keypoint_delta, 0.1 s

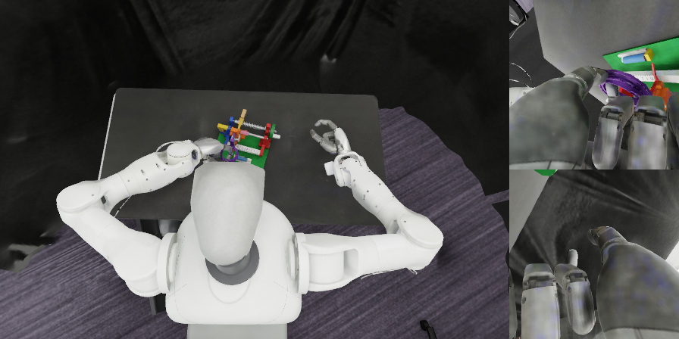R 240 1056 489, -85 22 48, -53 -31 -79, 30, tips -40 -79 197, -36 -116 196, -17 -77 100, 3 -78 93, 23 -84 83. L -85 1127 385, 48 86 -19, 26 6 96, 5, tips -39 88 191, -38 99 191, -20 75 101, 1 77 96, 18 80 85. Camera 1240, 1 95 30, 100 -1 0

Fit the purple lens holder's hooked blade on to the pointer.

R500500500502501504498498497t500500500i500500500 L501499502499500495501501504t500500500r500500500l500500500
